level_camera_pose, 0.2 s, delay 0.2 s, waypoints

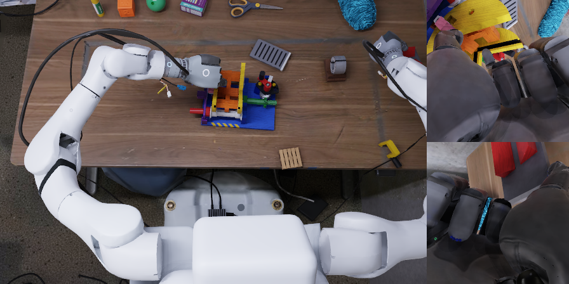R 570 1130 618, 74 65 17, 24 -2 -97, 76, tips -67 -126 232, -67 -217 231, -25 -142 130, -7 -151 124, 12 -154 121. L -3 1100 535, 15 86 49, 98 -21 7, 35, tips -55 143 227, -55 187 228, -20 146 129, -1 148 123, 18 153 118. Camera 1279, 0 96 29, 100 0 0
R642782404574565517524498403076t500500500i500500500m500500500r500500500l500500500 L499775384515586549598479507035t500500500i500500500m500500500r500500500l500500500

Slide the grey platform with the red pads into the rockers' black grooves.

R636773400572567520530496405033 L499773383520587545595471515038t501501500
